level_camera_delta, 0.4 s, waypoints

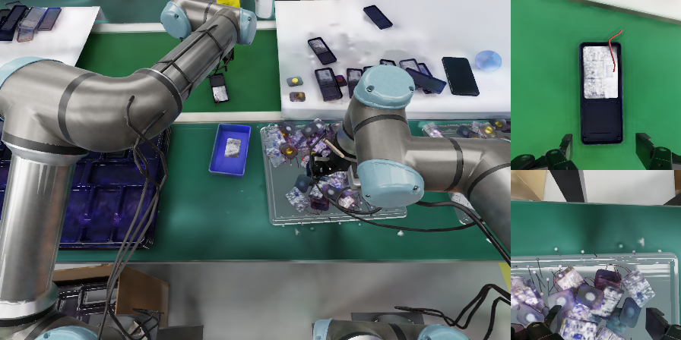R 183 620 292, 0 100 0, -100 0 -1, 87. L -145 719 754, 0 100 -1, -97 0 -22, 69. Camera 756, -1 89 46, 100 1 0

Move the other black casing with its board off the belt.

R499499500500500500501 L502525496501501500497
